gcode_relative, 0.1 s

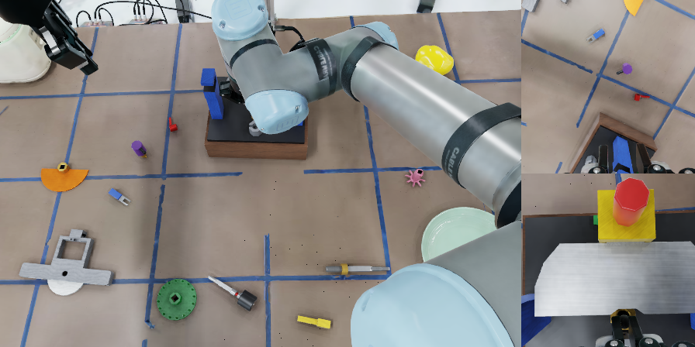R 654 14 127, 21 -1 -98, -4 -100 0, 10. L 581 256 363, 7 -14 -99, 90 44 0, 28. Camera 177 -28 802, 42 4 -91, -1 -100 -5

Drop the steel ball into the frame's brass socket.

T1 G91 G1 X0.0 Y0.0 Z-0.8 A0.0 B0.0 C0.0 S0.3
T2 G91 G1 X0.0 Y0.0 Z0.0 A0.0 B0.0 C0.0 S27.2
